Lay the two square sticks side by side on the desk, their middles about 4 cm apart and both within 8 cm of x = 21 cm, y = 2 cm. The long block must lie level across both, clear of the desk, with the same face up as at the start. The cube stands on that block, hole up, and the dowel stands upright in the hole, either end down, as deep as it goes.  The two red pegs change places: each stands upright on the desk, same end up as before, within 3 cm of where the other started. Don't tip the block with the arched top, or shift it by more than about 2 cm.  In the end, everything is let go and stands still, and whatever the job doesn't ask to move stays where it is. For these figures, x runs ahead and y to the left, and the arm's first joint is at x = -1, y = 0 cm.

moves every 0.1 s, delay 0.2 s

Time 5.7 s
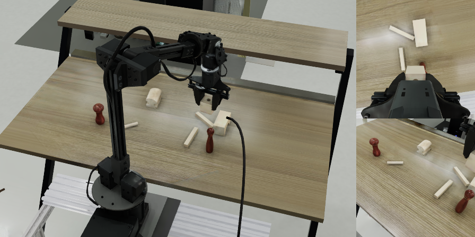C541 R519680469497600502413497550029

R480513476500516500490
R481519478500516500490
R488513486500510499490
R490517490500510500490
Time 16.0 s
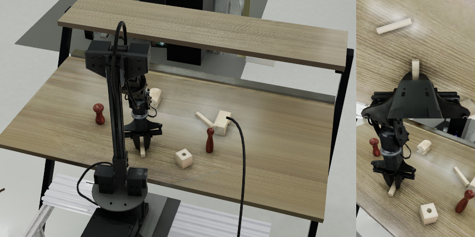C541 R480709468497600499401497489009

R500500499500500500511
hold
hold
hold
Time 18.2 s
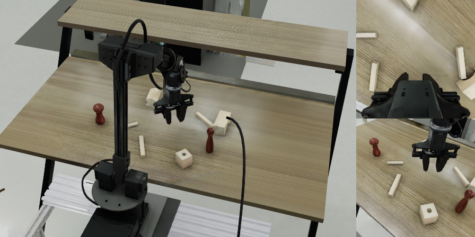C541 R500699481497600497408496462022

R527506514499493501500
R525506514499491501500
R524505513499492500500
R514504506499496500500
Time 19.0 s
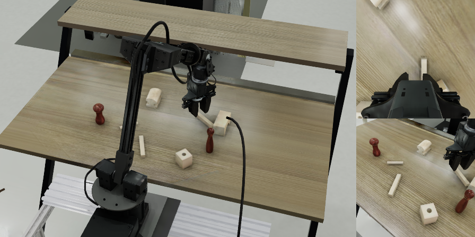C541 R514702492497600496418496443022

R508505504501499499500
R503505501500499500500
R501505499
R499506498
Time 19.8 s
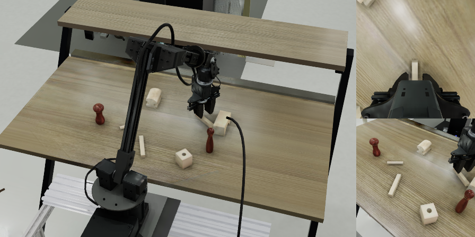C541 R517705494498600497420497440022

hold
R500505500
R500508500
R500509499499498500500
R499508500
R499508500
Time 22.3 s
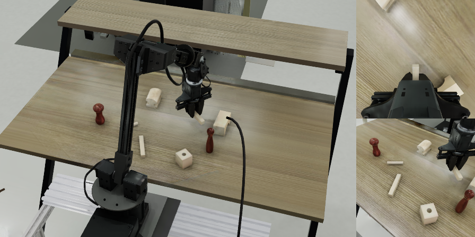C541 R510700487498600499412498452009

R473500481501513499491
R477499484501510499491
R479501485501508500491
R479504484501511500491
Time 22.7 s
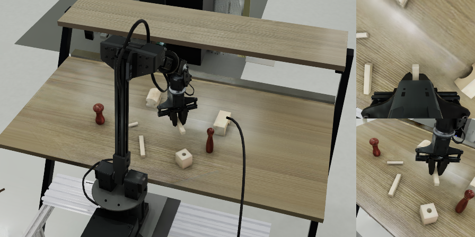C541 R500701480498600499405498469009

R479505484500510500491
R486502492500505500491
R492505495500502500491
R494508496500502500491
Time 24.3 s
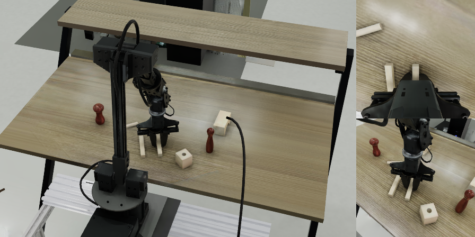C541 R490710471497600499401497489016

hold
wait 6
R503481505502501499500
R506461509505502498500
R518463511504506498500
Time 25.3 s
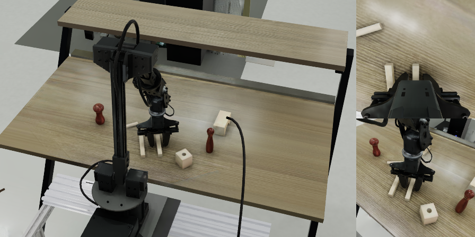C541 R490709470497600497401496489022

R530474512502509499500
R525488505499508500500
R527496506498509501524
R531500509497511502524
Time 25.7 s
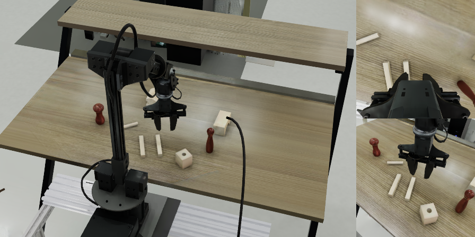C541 R497698473498600501400498498022

R532502509497512502513
R532502509498513502500
R534500511499514502500
R534500511499514501500
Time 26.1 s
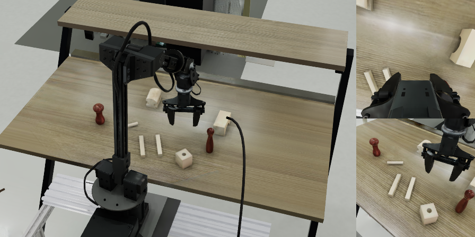C541 R509698477497600498401497510045

R532500510499513501500
R530501509499511501500
R527501508500510500500
R518501504500507500500
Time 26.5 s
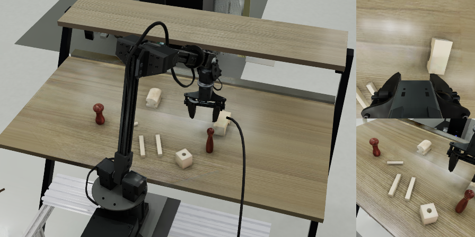C541 R520698481496600498403497524045

R514501503499505501500
R513502504500504501500
R512503504500504501500
R510502503500504501500
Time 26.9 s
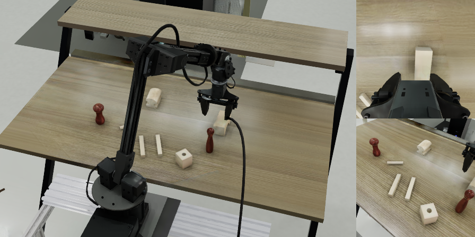C541 R528698483496600498405497532045

R508501502500503500500
R504503500
R500506499
R499506499500500500500
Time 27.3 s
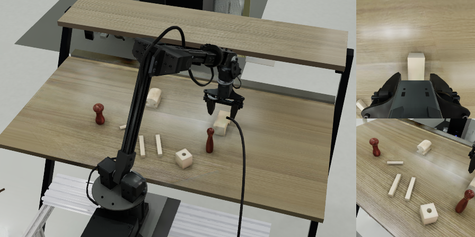C541 R531699485496600499406497535045

R499506499
R500502499
R500501499
hold
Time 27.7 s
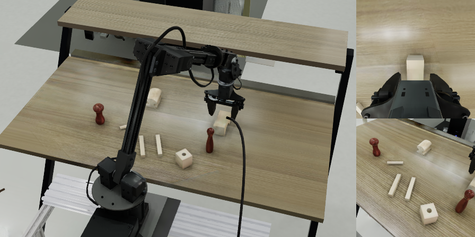C541 R531700485497600500406497535045

hold
R499505501499499500500
R497509501
R496510502
R497509501500499501500
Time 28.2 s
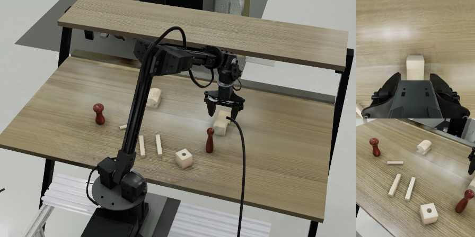C541 R531702485497600499406497535045

R498506502
R498506501
R500506500
R500507500500499500500
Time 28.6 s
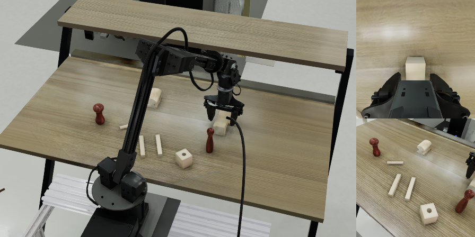C541 R531705485496600499406497535045

R500506500
R499503500500499500469
R500501501500499500469
R500500501500499500482
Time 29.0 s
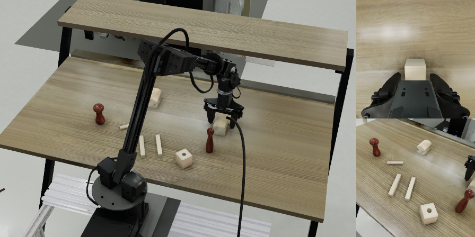C541 R531707485496600499406497535039

R500500501500499500486
R499500500500499500486
R500500500500499500486
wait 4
R501480502501501498490
R502459504502503496490
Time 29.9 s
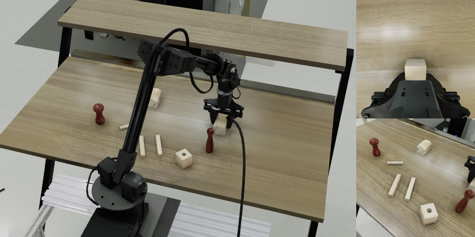C541 R531707485496600499406497535029

R489466498502509497490
R476480492503514498490
R471490490501515499490
R471494490501516500490
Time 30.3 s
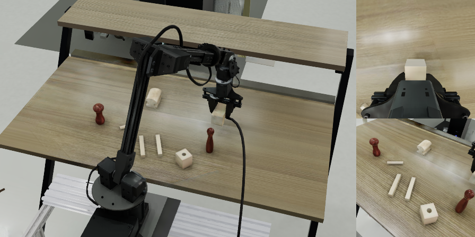C541 R529698484497600501410497544029

R473494491501516499490
R474494491501516499490
R475495492501515499490
R475496492502515499490
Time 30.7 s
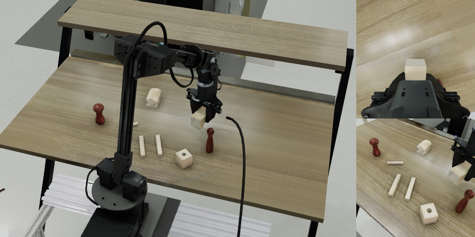C541 R517697478497600501426497567029

R475497492502515499490
R474498492501516499490
R474498492502516499490
R474498491502515500490
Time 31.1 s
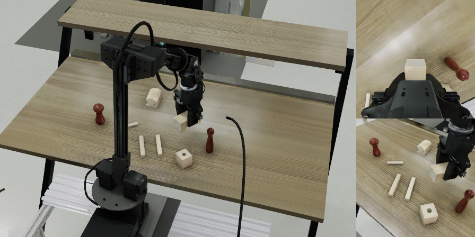C541 R507696473497600502446497584029

R474499491501515500490
R473500492501516500490
R473502492501515500490
R475503492501512499490
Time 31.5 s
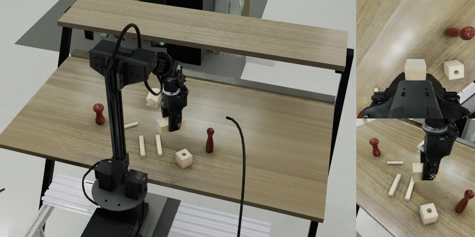C541 R497697469498600502468497595029

R481503494501509499490
R486505496501505500490
R491507497500504500490
R493508497499504500490
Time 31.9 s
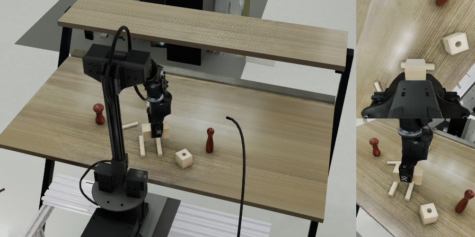C541 R489699465498600503482497598029

R494507498
R495507497499502500490
R496506498499503500490
R497506499500503501490
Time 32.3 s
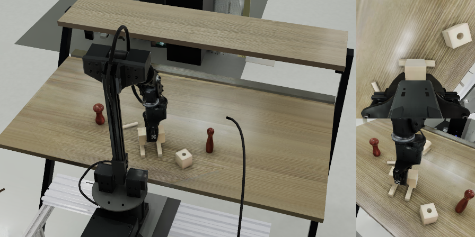C541 R487701464498600502486497599029

R497507500501503501490
R498505500
R499502500499501501516
R500500501500501500516
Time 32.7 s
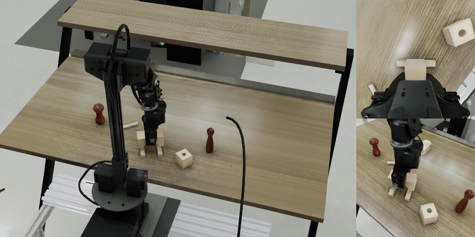C541 R487704464498600502488498599029

R500500500500501500512
hold
hold
hold
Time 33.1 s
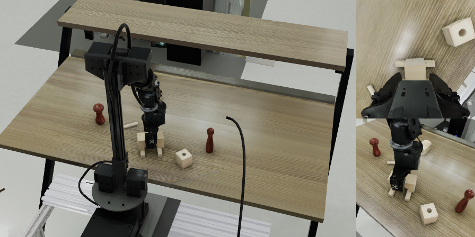C541 R487704464498600502488498599044

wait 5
R502482504502499499500
R504464507504499497500
R508465502504498497500
R512474498503496499500
R519487485498491500500
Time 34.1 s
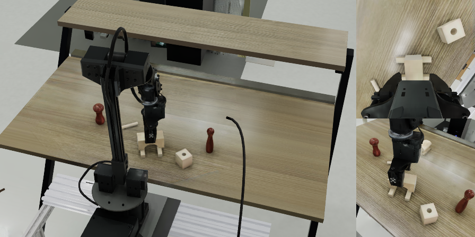C541 R487698464498600502489498599044

R526495477497488500500
R527500478499489500500
R526501483502489501500
R523505484500489502500
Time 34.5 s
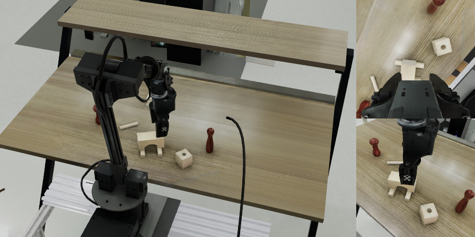C541 R494692460498600503473497596044

R521507485499491501500
R516509486498492501500
R510506491498496501500
R507507494499497500500
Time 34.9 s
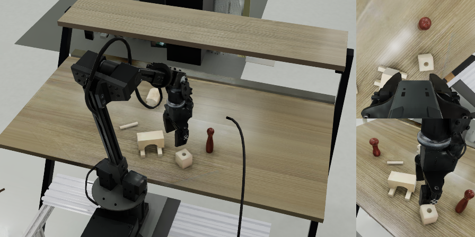C541 R504694454497600501454497589044

R507508495500495500500
R506509495500495500500
R505508495500496500500
R505507495500496500500
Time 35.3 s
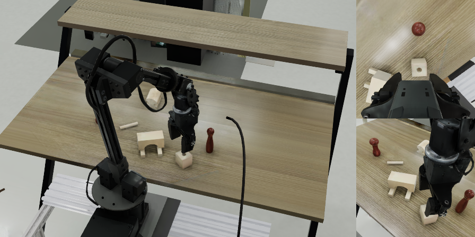C541 R506697453497600501450498587044

R504505496
R501506498
R500507500500498500500
R499505500
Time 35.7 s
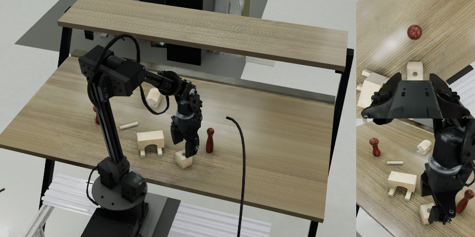C541 R507699452498600501447498585044

R499503499
hold
hold
hold
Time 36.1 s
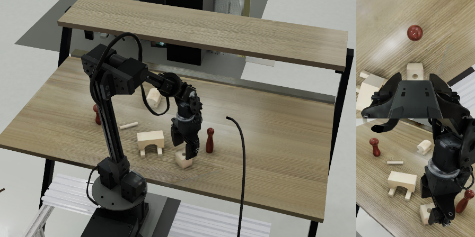C541 R507700452498600501446498584044

hold
hold
hold
R499505500
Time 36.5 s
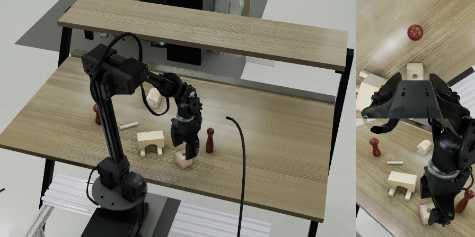C541 R507700452498600501445498584044

R499509500
R498510499499500501500
R498508499
R499505499
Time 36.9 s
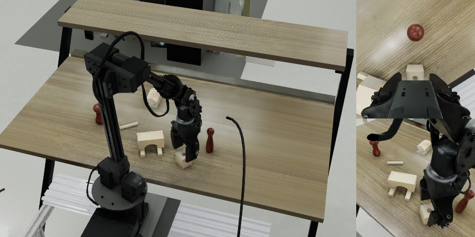C541 R507703452497600501445498584044

R500505499
R501506500
R500507500
R500506500
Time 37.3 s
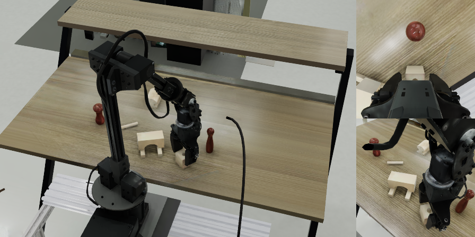C541 R507705452497600501445498584044

R500503500500500500471
R500501500500500500471
R500500500500500500483
R500500500500500500486
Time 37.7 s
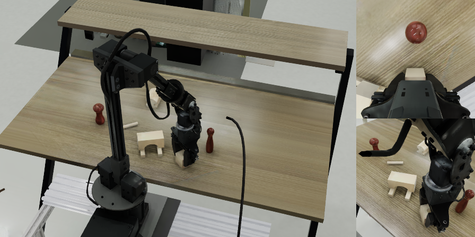C541 R507707452497600501445498584031

R500500500500500500486
R500500500500500500486
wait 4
R503483504502496498490
R505467508503492495490
R502467507503487496490
R499474507502483498490
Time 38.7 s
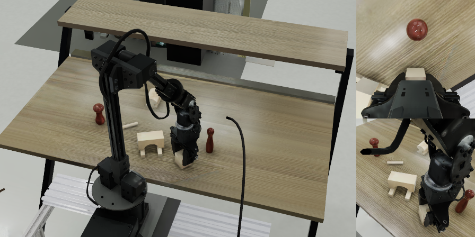C541 R507705451496600500444498583029

R494482505500482499490
R492483507500482499490
R489486508500481499490
R489488509500481498490
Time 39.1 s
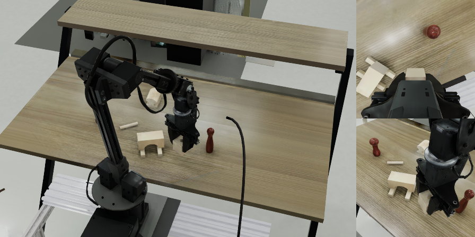C541 R505696454497600501427497568029

R488490508499481499490
R488490509500480499490
R487492509500481499490
R487493510500481499490
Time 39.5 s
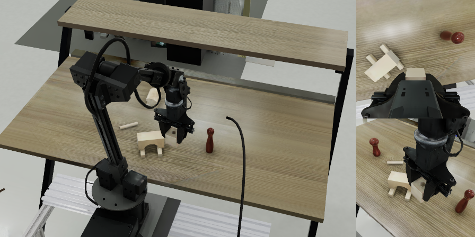C541 R500692458497600500410497544030

R486497509499480500490
R486499509498481500490
R485500508498482500490
R485500509498480500490
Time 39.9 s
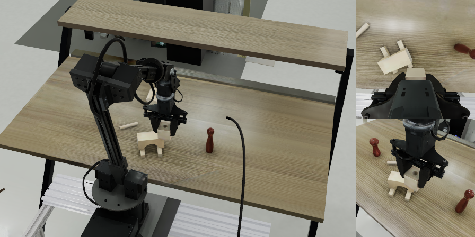C541 R495691461497600499403497523030

R485501512500480499490
R486502512501483499490
R490502508501489499490
R494504505500492499490
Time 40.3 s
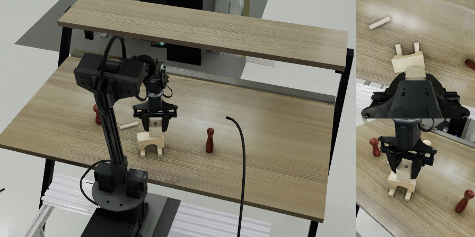C541 R489692465496600496400496498030

R496506502499494499490
R497507501499495500490
R497506500500495500490
R496506500500496499490
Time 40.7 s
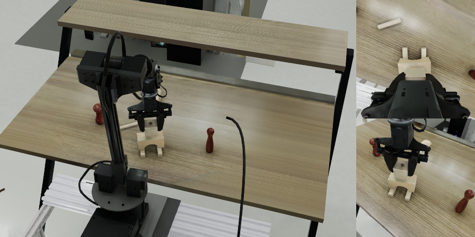C541 R486694467497600497401497487030

R497503501500497499490
R499504500
R501506500500501500490
R501504500
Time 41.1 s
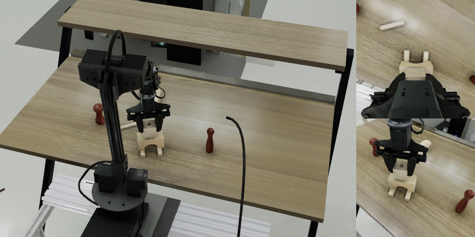C541 R485695468497600498401497484030

R501502500500500500516
R501500500500500500516
R501500500500500499512
hold
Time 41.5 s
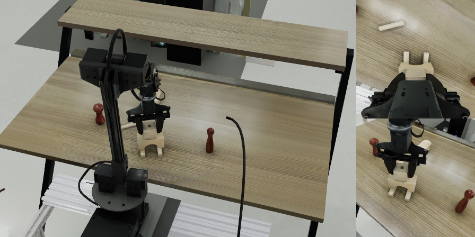C541 R485697468498600498401497484037

hold
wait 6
R500480504503500499500
R500462508505500499500
R494456510505501499500
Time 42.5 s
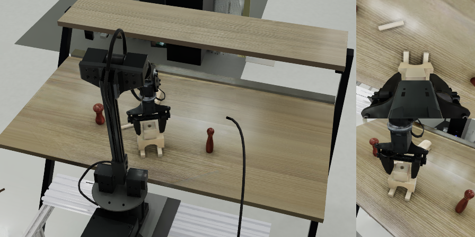C541 R485696468498600497401497484044

R488460511503502499500
R478475514499503500500
R470486519498504500500
R473494515497501500500
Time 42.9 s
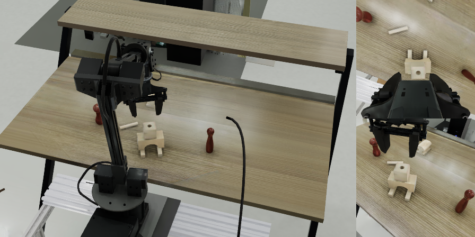C541 R483683471499600499401498488044

R472498515498502500500
R470499518499505500500
R472500516499503500500
R472503515499503501500
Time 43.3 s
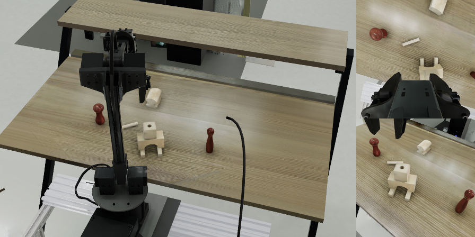C541 R473680477498600497400498496044

R469505517500505502500
R468507518500505502500
R471511517500505501500
R474513515500505501500
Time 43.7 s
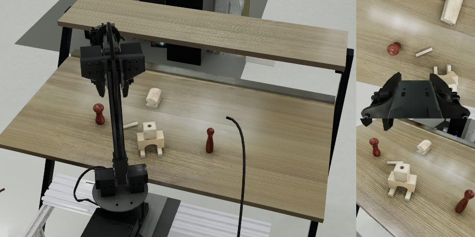C541 R463681484499600497400499503044

R478513513500504501500
R486507507
R491509503500501501500
R493511502
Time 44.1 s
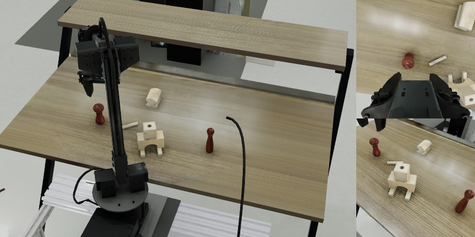C541 R456686489499600497400499510044

R494512500499502500500
R495509500
R495508499
R496507500499501501500
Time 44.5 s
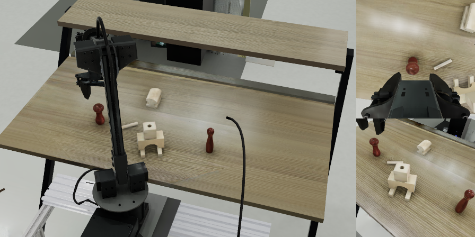C541 R453690491498600498401499512044

R496506499
R498506500
R500506500
R500504500
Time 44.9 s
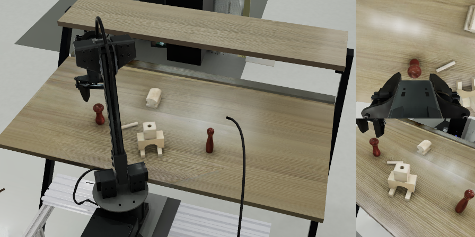C541 R453692492498600498401498512044

R499502500
hold
hold
hold
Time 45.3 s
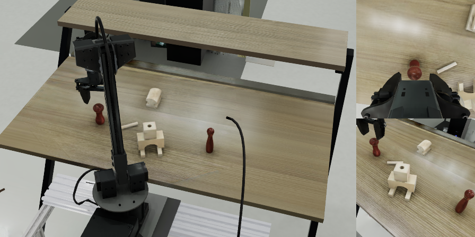C541 R453694491498600498401499512044

hold
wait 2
R499506499
R500511499
R501512498499501500500
